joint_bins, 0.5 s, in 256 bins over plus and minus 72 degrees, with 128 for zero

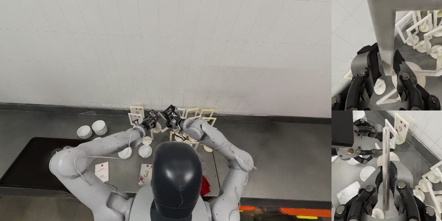R joints 10 -55 29 -105 -1 17 58, 476 30 439, 53 71 -45, 80 -60 0, 11. L joints 107 57 -116 -120 -22 20 11, 533 98 387, 85 -45 -27, -53 -72 -45, 18. Camera -60 35 1157, 65 -1 -76, 3 -100 3

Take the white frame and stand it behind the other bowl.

128 128 128 128 128 128 129 110 128 128 128 128 128 128 128 0
